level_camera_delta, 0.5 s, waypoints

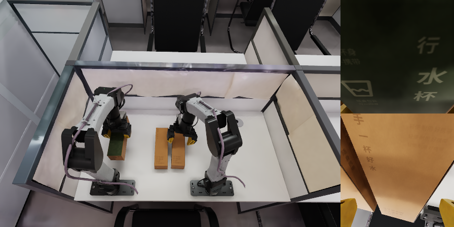R 68 846 375, -22 89 -40, 97 23 -2, 83. L -222 787 375, -1 97 -24, 100 1 0, 65. Camera 931, 2 84 54, 100 -3 0

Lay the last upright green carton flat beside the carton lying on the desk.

R563458505521506503511 L500500500500500500496
